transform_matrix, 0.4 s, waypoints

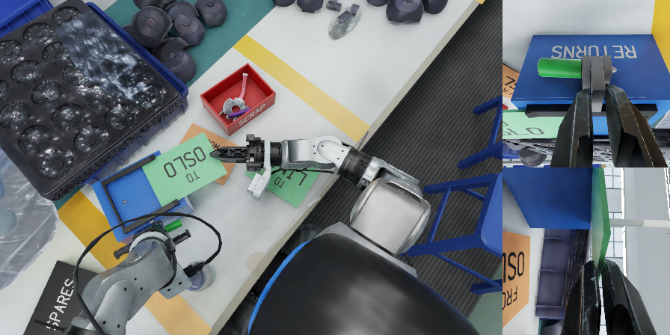R 286 -126 95, 81 58 0, -1 3 100, 3. L 283 56 98, 40 -18 -90, 42 91 0, 8. Camera 102 10 690, 18 -25 -95, -82 -57 0
right matrix: -0.583 -0.015 0.813 0.286 0.812 0.028 0.583 -0.126 -0.031 1.000 -0.004 0.095; gripper: 0.003
left matrix: -0.814 0.419 0.401 0.283 0.378 0.908 -0.182 0.056 -0.441 0.003 -0.898 0.098; gripper: 0.008

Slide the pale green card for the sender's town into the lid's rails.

right matrix: -0.583 -0.024 0.812 0.298 0.812 0.019 0.583 -0.099 -0.029 1.000 0.009 0.093; gripper: 0.000
left gripper: 0.000
